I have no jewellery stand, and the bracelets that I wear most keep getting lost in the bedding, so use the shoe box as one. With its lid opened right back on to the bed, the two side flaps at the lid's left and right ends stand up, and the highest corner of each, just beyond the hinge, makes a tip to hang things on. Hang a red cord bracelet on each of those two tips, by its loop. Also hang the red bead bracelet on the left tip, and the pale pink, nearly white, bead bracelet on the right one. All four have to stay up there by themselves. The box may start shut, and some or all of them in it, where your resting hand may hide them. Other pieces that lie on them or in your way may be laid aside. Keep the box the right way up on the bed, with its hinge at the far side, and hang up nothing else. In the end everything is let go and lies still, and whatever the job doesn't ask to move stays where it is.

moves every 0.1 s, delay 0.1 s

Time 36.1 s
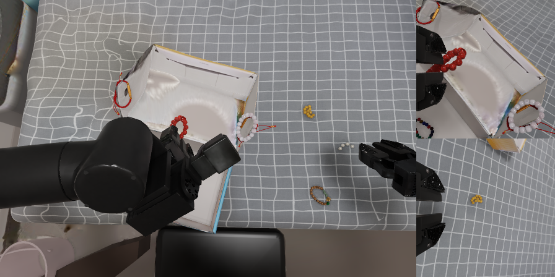C578 R589652274491582557599499516018e628600171 L471643280493582557554551433012e403572237

L444486538506486502490
L442490537505486503490
L443493535504487503490
L444493536504487503490
L445495535504487503490e493498493
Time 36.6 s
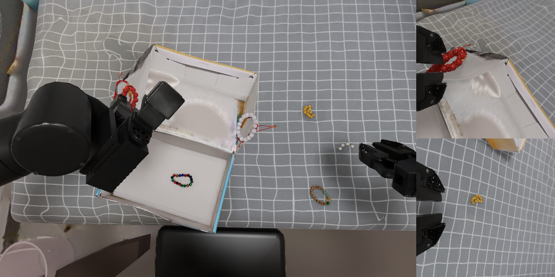C578 R589652274491582557599499516018e628600171 L442638298474577559566558453012e394568230

L448496533504488503490e495499496
L466505524503493502490
L484516515501497501490
L496514505
L500505502
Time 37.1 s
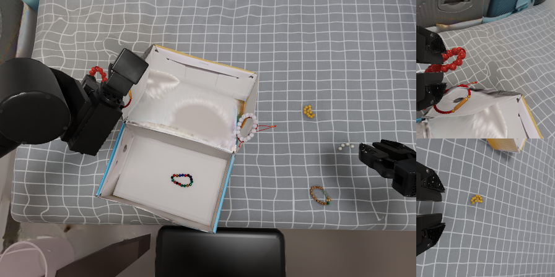C578 R589652274491582557599499516018e628600171 L425640310464573558570562466012e392569229

hold
hold
hold
hold
hold
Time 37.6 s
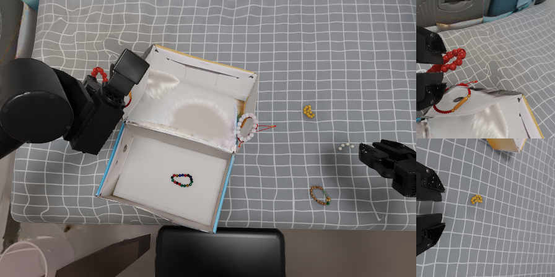C578 R589652274491582557599500516018e628600171 L425640311463573558570562465012e393570230

hold
hold
hold
L506507501
L513514502
L519514499
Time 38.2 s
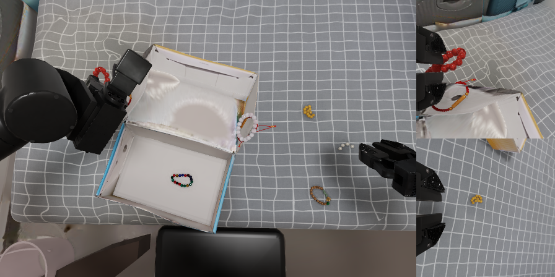C578 R589652274491582557599500516018e628600171 L427642311464573558570562465012e394571231

L520510496
L518511496
L514514498
L508518500
L503520503
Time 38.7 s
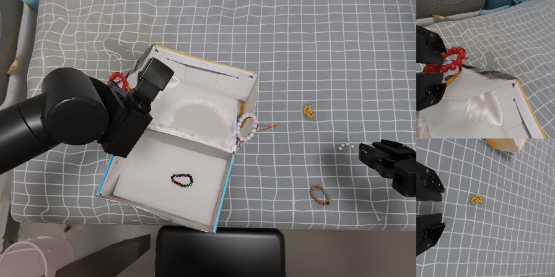C578 R589652274491582557599500516018e628600171 L435648311464573558570562465012e398573235

L501520503e505503504
L501517503e505501504
L500507502
L499501501
hold
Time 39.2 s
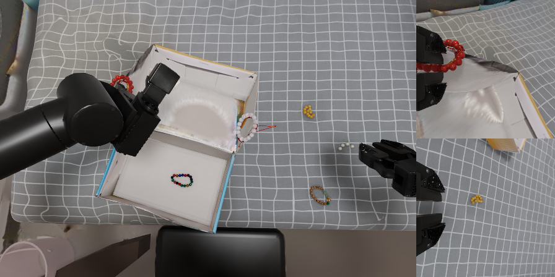C578 R589652274491582557599500516018e628600171 L436655312464573558570562465012e401575237

hold
L501502499500499500514
L502503499500499500513
L502503499500500500510
L501502499
L504496494
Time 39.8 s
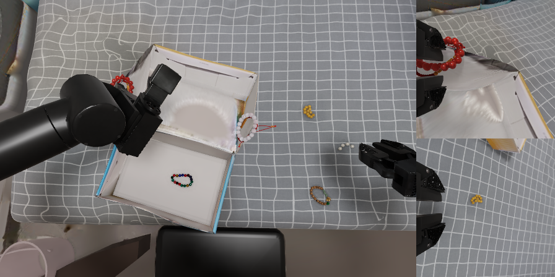C578 R589652274491582557599500516018e628600171 L437656312464573558570562466022e401575237

L508491489
L512481484
L514473481e500477495
L505473480501503499500e492475489
L494476480501505501500
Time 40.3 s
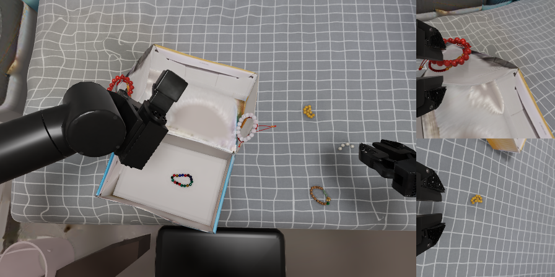C578 R589652274491582557599500516018e628600171 L442649304464573558570562465023e399571234

L474485479500508500500
L462490479500512500500
L454492479501513500500
L457492479501513500500
L456491479501513500500
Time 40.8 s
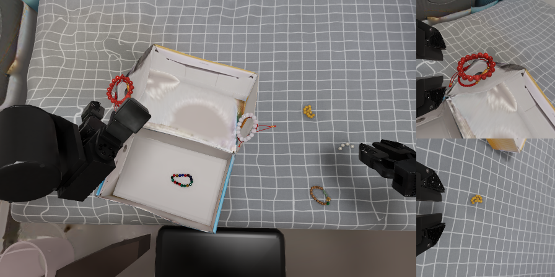C578 R589652274491582557599500516018e628600171 L426644293476573563562562452023e381570217

L456490479501513500500
L454490480502512500500
L454490480503512500500
L471492486502508500500e488531442
L483494490501504501500e495519465
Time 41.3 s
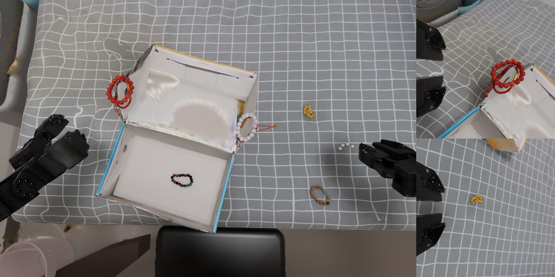C578 R589652274491582557599500516018e628600171 L406641285491573567551562440023e366582188

L494497496
hold
hold
hold
hold
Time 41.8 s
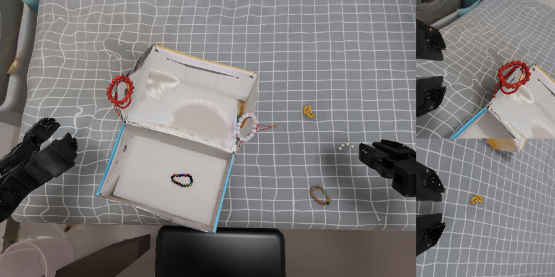C578 R589652274491582557599500516018e628600171 L403640283491573568549562439023e365586181

hold
hold
hold
hold
hold
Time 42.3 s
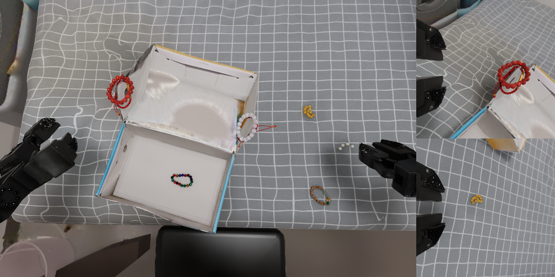C578 R589652274491582557599500516018e628600171 L403640283491573568549562439023e365586180

hold
hold
hold
hold
hold
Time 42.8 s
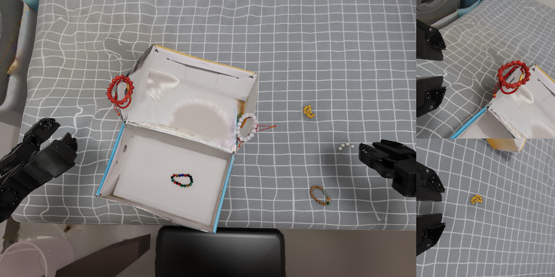C578 R589652274491582557599500516018e628600171 L403640283491573568549562439023e365586180

done
